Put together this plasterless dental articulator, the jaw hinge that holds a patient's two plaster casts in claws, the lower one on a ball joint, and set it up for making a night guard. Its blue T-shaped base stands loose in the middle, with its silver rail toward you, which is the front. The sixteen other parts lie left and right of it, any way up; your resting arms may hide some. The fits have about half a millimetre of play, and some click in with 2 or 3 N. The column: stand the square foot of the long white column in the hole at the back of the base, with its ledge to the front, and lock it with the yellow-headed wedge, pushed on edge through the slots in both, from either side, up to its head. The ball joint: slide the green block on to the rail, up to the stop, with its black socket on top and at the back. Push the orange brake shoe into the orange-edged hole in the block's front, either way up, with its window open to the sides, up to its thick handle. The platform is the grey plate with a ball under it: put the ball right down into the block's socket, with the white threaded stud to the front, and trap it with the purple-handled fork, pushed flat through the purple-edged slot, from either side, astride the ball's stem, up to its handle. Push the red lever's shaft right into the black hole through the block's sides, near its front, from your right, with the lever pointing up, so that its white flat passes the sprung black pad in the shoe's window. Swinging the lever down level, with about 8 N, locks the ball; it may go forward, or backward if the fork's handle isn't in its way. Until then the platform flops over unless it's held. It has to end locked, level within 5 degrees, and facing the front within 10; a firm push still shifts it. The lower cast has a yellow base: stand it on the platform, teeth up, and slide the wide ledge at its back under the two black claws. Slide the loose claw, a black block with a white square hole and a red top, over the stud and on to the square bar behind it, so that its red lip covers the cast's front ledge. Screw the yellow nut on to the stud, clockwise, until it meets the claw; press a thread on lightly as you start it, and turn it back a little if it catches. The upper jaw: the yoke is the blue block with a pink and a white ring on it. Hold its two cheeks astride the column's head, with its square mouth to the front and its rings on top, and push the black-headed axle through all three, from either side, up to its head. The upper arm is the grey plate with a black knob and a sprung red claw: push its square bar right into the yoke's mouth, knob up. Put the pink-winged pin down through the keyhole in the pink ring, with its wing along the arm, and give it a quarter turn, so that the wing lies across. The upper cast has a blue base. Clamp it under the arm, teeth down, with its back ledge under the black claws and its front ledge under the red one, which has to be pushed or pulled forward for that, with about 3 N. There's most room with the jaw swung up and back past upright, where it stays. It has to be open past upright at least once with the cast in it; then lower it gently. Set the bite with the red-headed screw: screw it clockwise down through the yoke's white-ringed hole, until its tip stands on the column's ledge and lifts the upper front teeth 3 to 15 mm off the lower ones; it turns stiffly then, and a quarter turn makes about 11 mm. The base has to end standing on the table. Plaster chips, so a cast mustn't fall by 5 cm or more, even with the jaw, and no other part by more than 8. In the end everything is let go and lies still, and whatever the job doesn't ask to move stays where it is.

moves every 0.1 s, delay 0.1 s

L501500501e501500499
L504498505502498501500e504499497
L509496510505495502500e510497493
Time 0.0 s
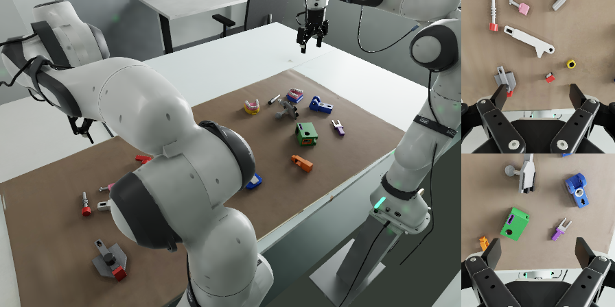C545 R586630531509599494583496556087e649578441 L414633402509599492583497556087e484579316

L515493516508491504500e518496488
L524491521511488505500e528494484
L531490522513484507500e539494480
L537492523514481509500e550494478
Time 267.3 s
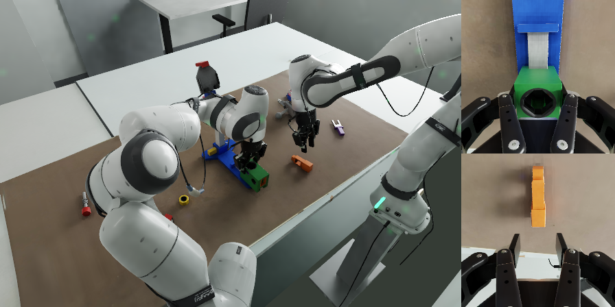C545 R578689448520596479574499567046e661575413 L519699431501600499581500559055e452600338

L502500496
L502500496
L502500496
L501500496
L500500498
L499500499
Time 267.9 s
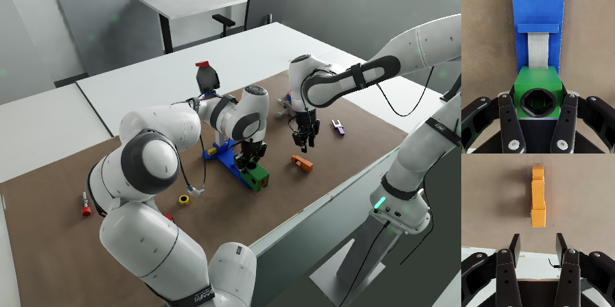C545 R578689448520596479574499567046e661575413 L519699431500600499580500560055e453600339

L498500501
L497500503
L494500505
L492500508
L490500511
L488500514
L486500517
L484500519
L482499522
L480500525501500500490
L478499528
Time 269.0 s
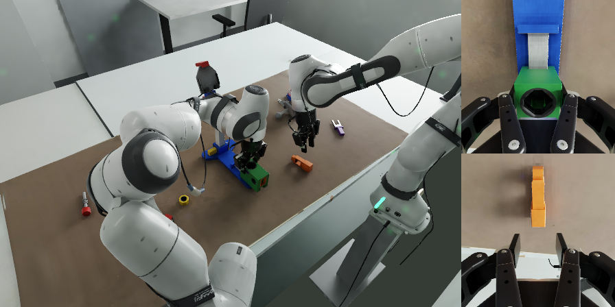C545 R578689448520596479574499567046e661575413 L519699431500600499580501560055e453600339

L475499530
L475499531
L474499532
L475499530
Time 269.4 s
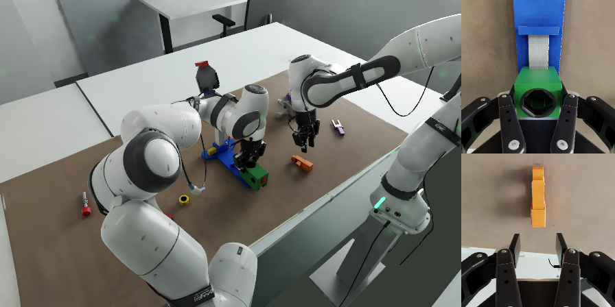C545 R578689448520596479574499567046e661575413 L518699433499600499580501560055e453600340

L478499526
L480499523
L481499521
L482499521
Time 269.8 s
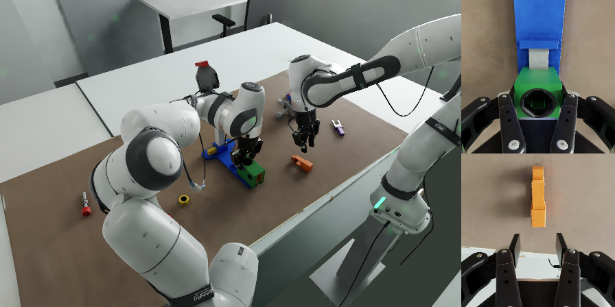C545 R578689448520596479574499567046e661575413 L516699436499600499579501561055e453601341

L482499520
L482499520
L483499520
L484499518
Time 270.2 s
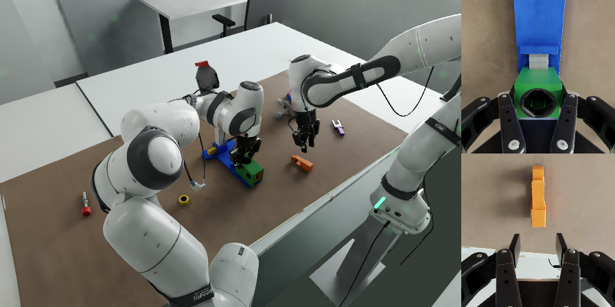C545 R578689448520596479574499567046e661575413 L515699438499600499579501561055e454601341

L485499517
L485499516
L486499515
L486499515
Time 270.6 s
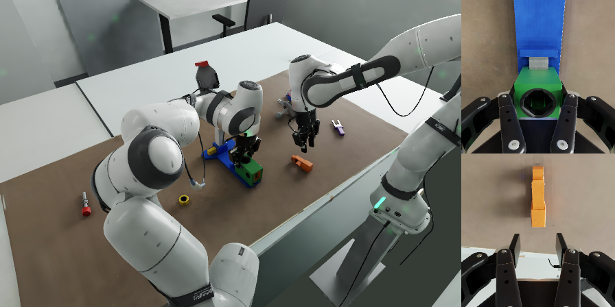C545 R578689448520596479574499567046e661575413 L514699439499600500579501561055e454601342

L488499513
L492499509
L496499503
hold
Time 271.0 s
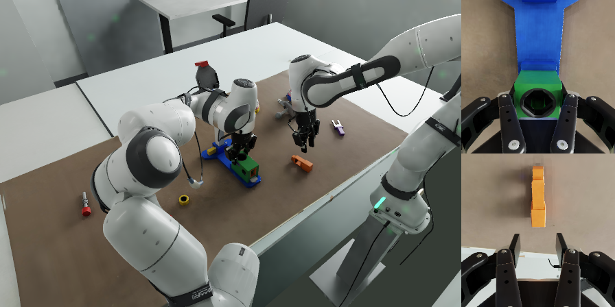C545 R578689448520596479574499567046e661575413 L511699442500600500580500561055e452603343

hold
hold
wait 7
R502507499
R503514497
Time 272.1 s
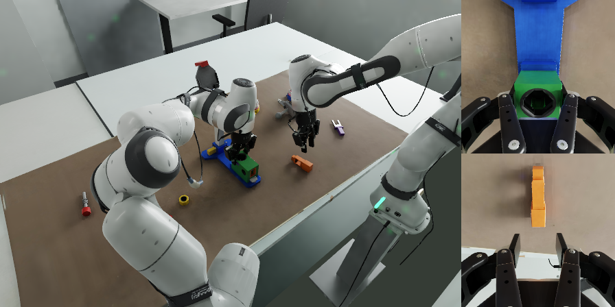C545 R578689448520596479574499567046e661575413 L511699442500600500580500560055e452603343

R504521495
R505526494
R504529494
R503530494
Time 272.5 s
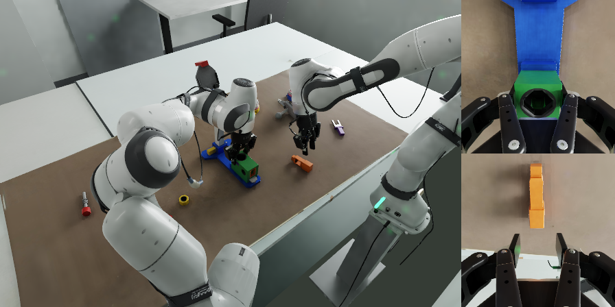C545 R580692447521595479574498567046e661575413 L510699442500600500580500560055e452603343

R502530493
R502530492499500501500
R501522493
R500521493
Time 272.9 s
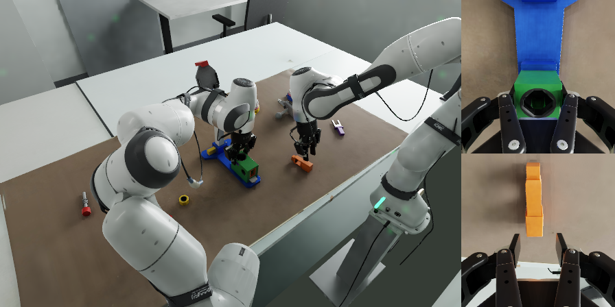C545 R581699446522595479574498568046e659575414 L510699442500600500580500560055e452603343

R499519493
R499519492
R499516493
R499515492
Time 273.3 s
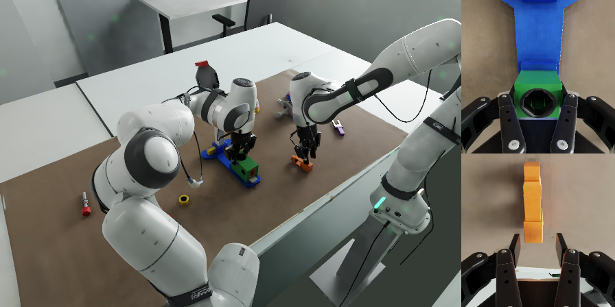C545 R582703446522595479573498568046e658575415 L510699442500600500580500560055e452603343

R498515493
R498513493
R498514492
R499515492
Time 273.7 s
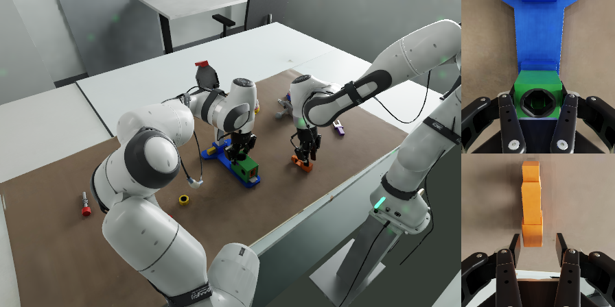C545 R583705445522595479573498568046e657575416 L510699442500600500580500560055e452603343

R498514492
R498512493
R497509493
R497508493
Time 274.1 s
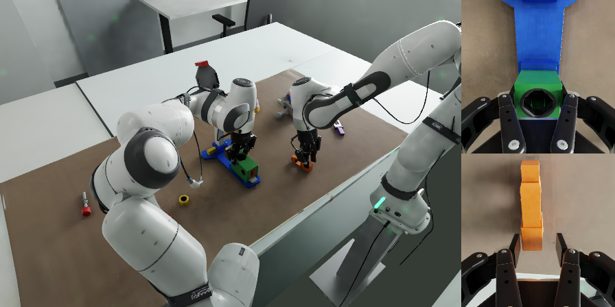C545 R583707445522595479573498568046e656575417 L510699442500600499580500560055e452603343

R497507494
R498506494
R499504496
R499502498
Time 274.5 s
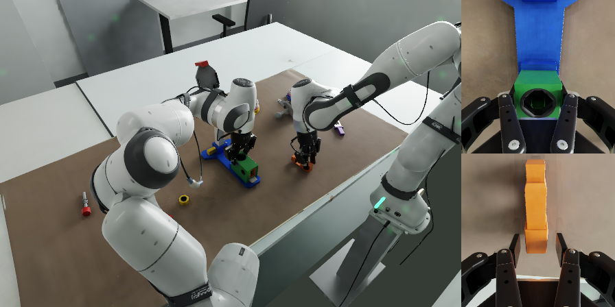C545 R582709443521595479574499568046e656575417 L510699442500600499580500560055e452603343

hold
hold
hold
hold
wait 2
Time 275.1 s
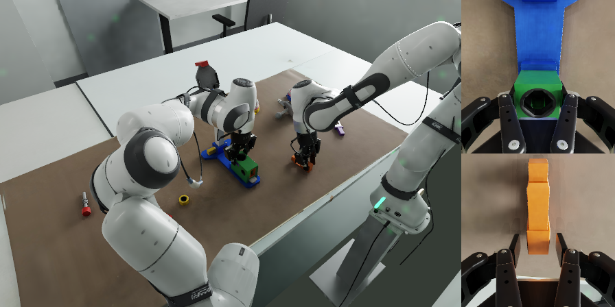C545 R582709443521595478574499567046e656575417 L510699442500600499580500560055e452603343

hold
hold
R500499500501499500460
R500499500501499500460
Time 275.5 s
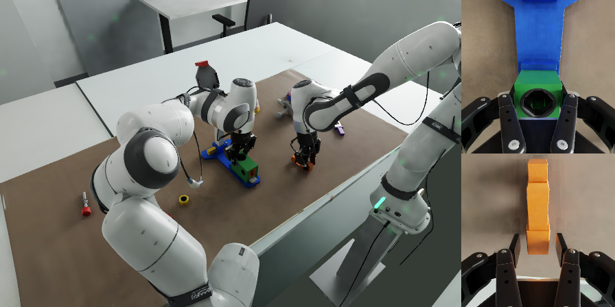C545 R582709443521595478574499567046e656575417 L510699442500600499580500560055e452603343

R500499500501500500460
R500499501501500500469
R500500501501500500475
R500500501501500500475
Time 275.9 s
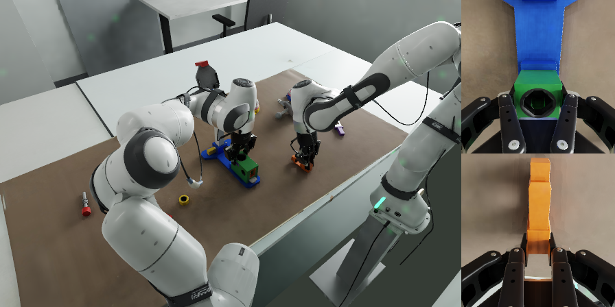C545 R582709443521595478574499568025e656575417 L510699442500600499580500559055e452603343

R500500501501500500475
hold
hold
hold
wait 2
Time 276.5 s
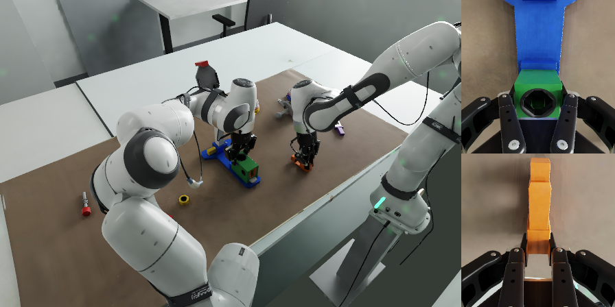C545 R582709443520596479574499568025e656575417 L510699442500600499580500560055e452603343

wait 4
R502500501
R502500501
R502500501
R502500501
R502500501
R502500501
R502499501
R502499501
R502494501 L501500501500500500514
R501489501 L501500501500500500512
R501477501 L501500501500500500512
R501465501 L499501501500501501507
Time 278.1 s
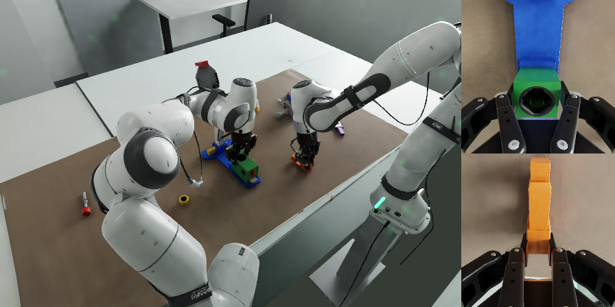C545 R582709443521596479574499568025e657575416 L512698442501600500580499560063e452603343

R497453499501500501490 L493509499
R494446497502501503490 L494512499
R493450496502501503490 L495513498
R488454487503501505490 L496513498
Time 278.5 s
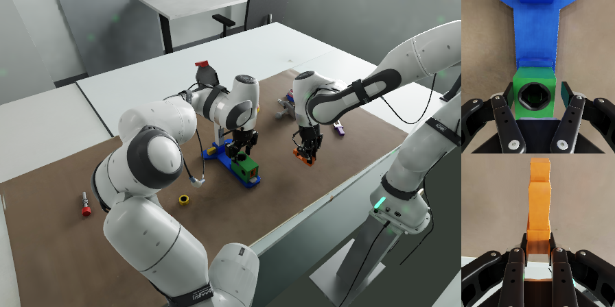C545 R583700443521596481574497568025e662575412 L512696442499600501580500560067e453602342

R483458478505502507490 L499509499
R478460470506502508490 L502506500
R482470473503501507490 L503503501
R479477467503501507490 L503497501
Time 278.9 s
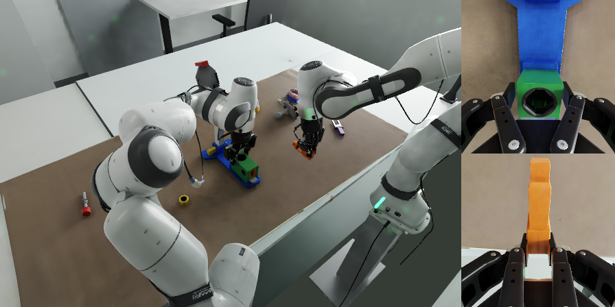C545 R580689440517598488575495566025e670577405 L510699442499600499579502561067e453602343

R475483463502502508490 L501492502
R469486457502503509490 L500486502
R473489464501502507490 L499486502
R470492464501502507490 L497481501
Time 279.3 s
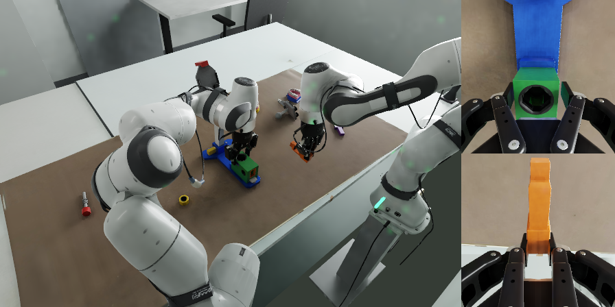C545 R574684431511599497576494565025e675579400 L512698442500600499581501559067e453602343

R467494463501502508490 L496478501
R462497458502502509490 L495474500
R469497464500501507490 L496478500
R467501462495501503490 L501474492500498499500
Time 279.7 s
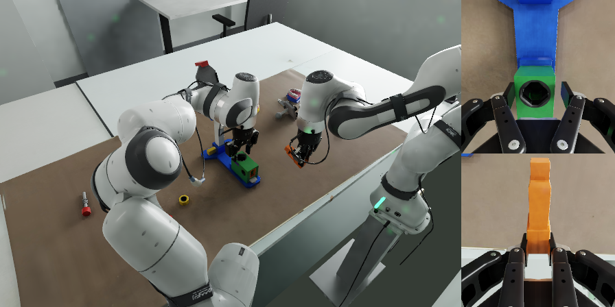C545 R567684423504600504577494564025e675579398 L512694442499600500581501559067e453602342

R464504462490502499490 L505470484
R457507459486503497490 L509464477499497498500
R461507466486502497490 L506472479499497499500
R456512469485502495490 L497471477499493499500
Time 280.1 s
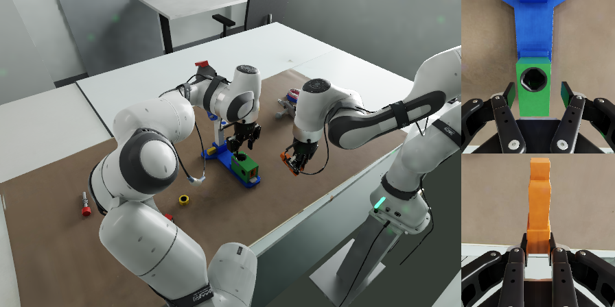C545 R562684416504600505578494563025e672578399 L513687441501600501581499559067e452601340

R453516473485503494490 L489469474499490498500
R449519472485503493490 L484463471499487497500
R457515479487502494490 L486471476499489498500
R461516486488502495490 L478476479499489498500
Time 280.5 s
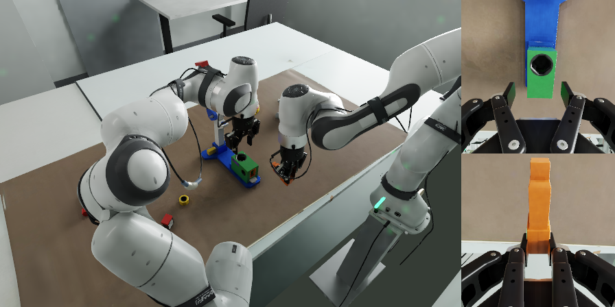C545 R552689408509599494579496561025e657576409 L512676435504600502577496563067e449598332

R464516493488502495490 L472482482498489498500
R464517497489502495490 L466481483498488496500
R470513497491502496490 L474485485498490496500
R473511499493501497490 L472486488499490495500
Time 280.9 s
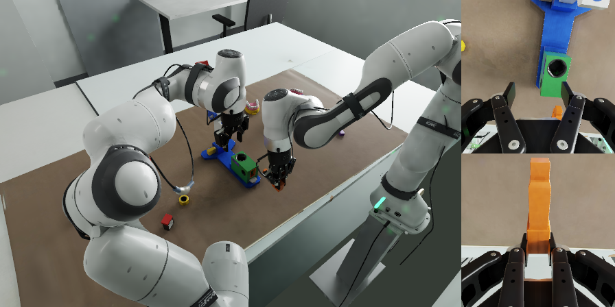C545 R545694407514598486580497560025e644577419 L502670433504600502572495569067e447597324

R477510501494501498490 L470489489499491495500
R479509503496501499490 L465489490498490494500
R482506503496501500490 L473491491498492495500
R485504502497501500490 L471490493498493494500
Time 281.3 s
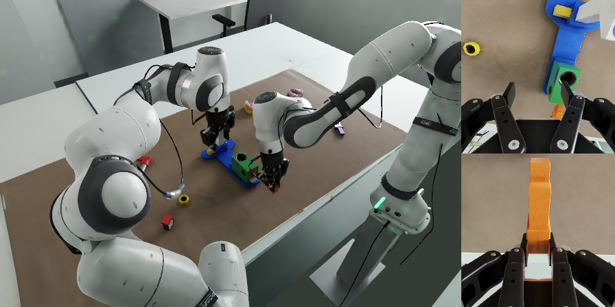C545 R541698407516597483580497560025e638579425 L491668432507600503566493575067e443598319

R487502501497501500490 L468490496499493494500
R488500500 L462490498499493495500
R488500500497500500490 L469491498499495496500
R489500500497500500490 L466494499499495496474
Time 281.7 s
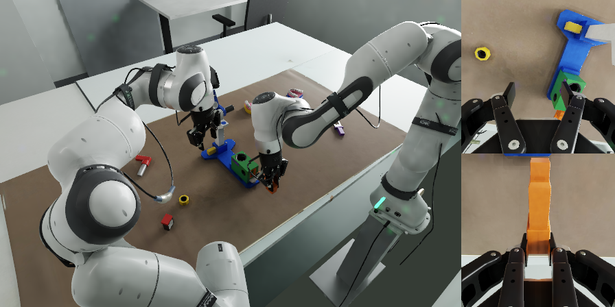C545 R540698408516597483580497560025e636579426 L480666431510599503560491580067e440600315

R491501500 L464495500499495496474
R494502500 L458496502498495495476
R497502500 L467496501499496496492
L465497502499495496500
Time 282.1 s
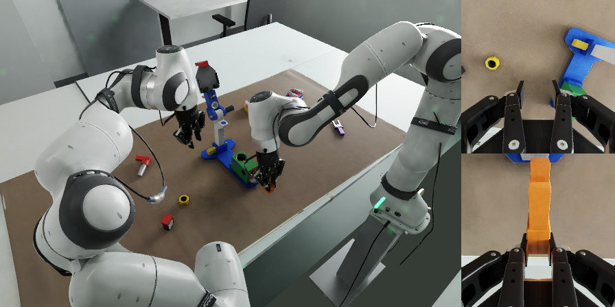C545 R538698408516597481580499559025e635580428 L469666432512599504555490583041e438602313

L464498502499495496500
R502498500 L458499503499495496500
R503497500 L467498502499496496500
R503497500 L465499503499495496500
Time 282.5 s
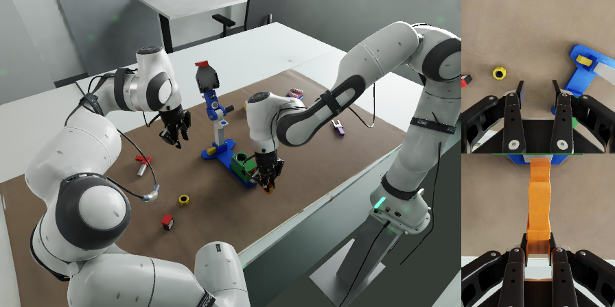C545 R537699408516597480580499559025e633581429 L457667434515599504551489586041e436604312

R503498500 L464500505499495496500
R502498500 L459502507499495496500
R502498500 L468500506499496496500
R502498500 L469502508499496496500
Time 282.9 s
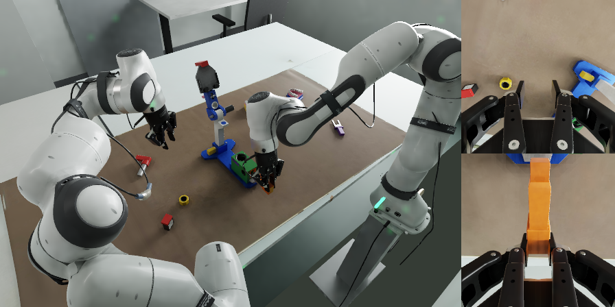C545 R537699408516597480580499560025e633581429 L446669435517599504546489588041e434606313

R502498500 L468504510499495495500
R502499500 L462507513499495495500
L469504511500496496500
L469507513500496496500
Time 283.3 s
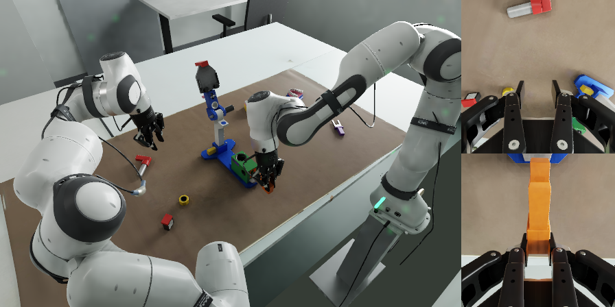C545 R537698408516597480580499560025e634581429 L435673437519598504541488591041e432609315

R502501500 L468509514500495496500
R502502500 L462512516499494496500
R501502500 L469508513499496497500
L469511516499496497500
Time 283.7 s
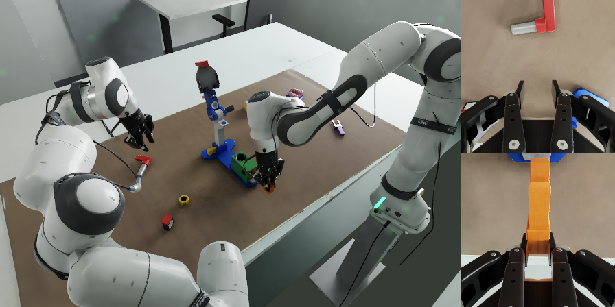C545 R538698408516597481580499560025e634580429 L426677440522597505535488593041e430613319

L468514518500495497500
L464518520500494497500
L471513517500495497500
L472516519500495497500
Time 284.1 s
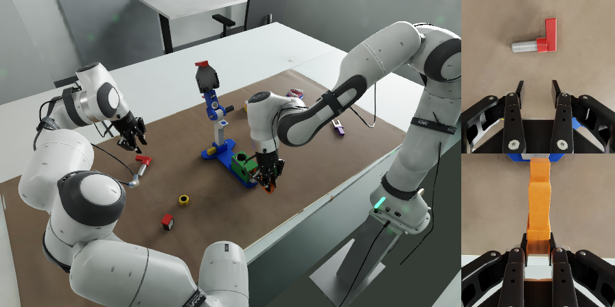C545 R538698408517597481580498560025e634580429 L417684444525597505530488595041e429618325

L473519521500495497500
L472520522499495497500
L476516519500496498500
L479514518500497498500
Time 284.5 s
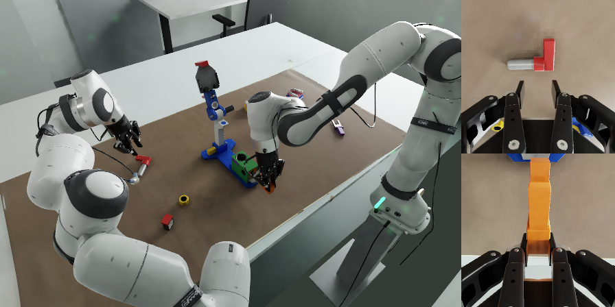C545 R538698408516597481580499560025e634580428 L411691449527596505525488596041e428624331

L482510515
L483507513
L484505511
L486502509
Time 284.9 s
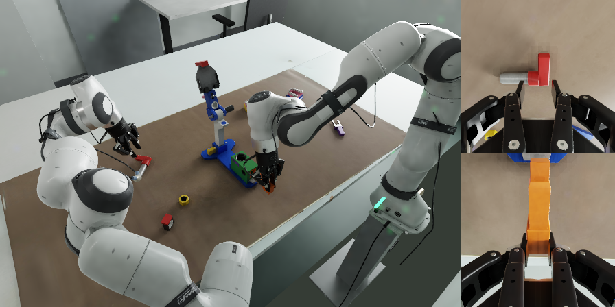C545 R538698408516597481580499560025e634580428 L408698453529596505523488597041e428630337

L487501508
L488500507
L488500507
L489500507
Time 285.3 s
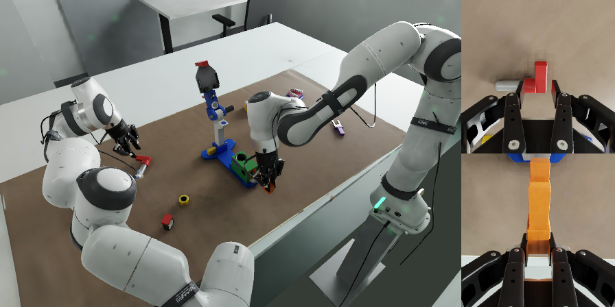C545 R538698408516597481580499560025e634580428 L406700455529596505523488597041e429632340

L489499506
L490497505
L490495503
L491493502
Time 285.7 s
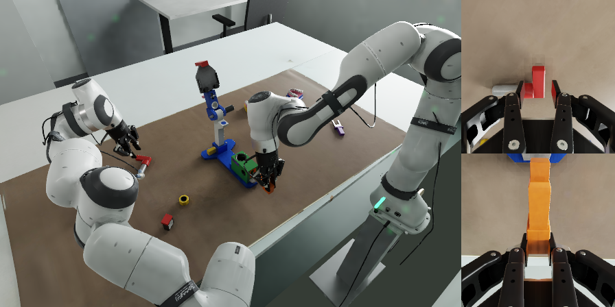C545 R538698408516597481580499560025e634580428 L406702456529596505523488597041e429634342

L491492501
L491492501
L491492501
L493493501
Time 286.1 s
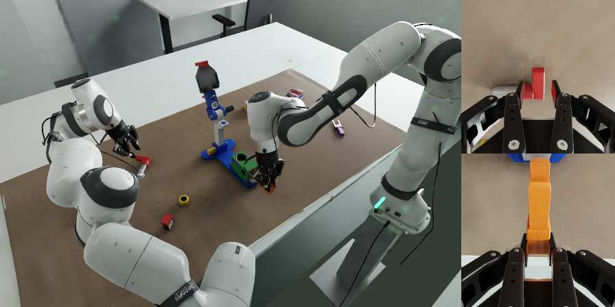C545 R538698408516597481580499560025e634580428 L405702457529596505523488597041e429634342

L496495501
L499497501
L501498501
hold
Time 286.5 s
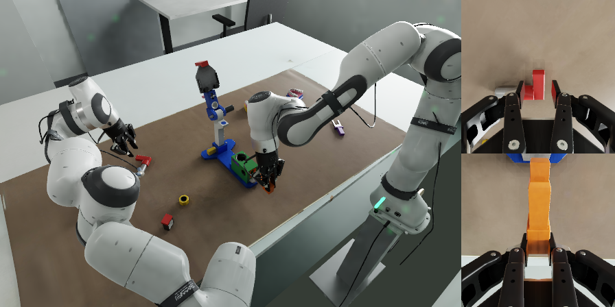C545 R538698408516597481580499560025e634580429 L403701457528596506523488597041e430634343

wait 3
R499499501
R498499502
R497499503
R495499504
R495499503
